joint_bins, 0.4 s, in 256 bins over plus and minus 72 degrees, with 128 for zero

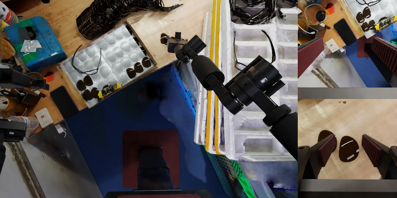R joints -13 101 74 25 2 17 52, 672 -126 25, 55 -3 -83, -11 -99 -4, 54. L joints 50 73 -97 -114 -49 143 -49, 372 453 308, 0 -3 -100, -3 -100 3, 86. Camera 225 29 1141, 11 -1 -99, -2 -100 1

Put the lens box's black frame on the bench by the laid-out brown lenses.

130 128 129 131 128 127 127 165 128 128 128 128 128 128 128 255
